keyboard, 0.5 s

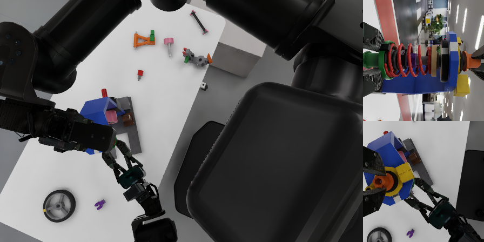R -252 608 67, 0 100 0, -23 0 -97, 21. L -248 768 61, -61 2 79, 79 0 61, 26. Camera 958, 0 98 18, 100 0 0

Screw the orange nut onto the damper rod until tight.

R> s1 e20 x5 L> x26
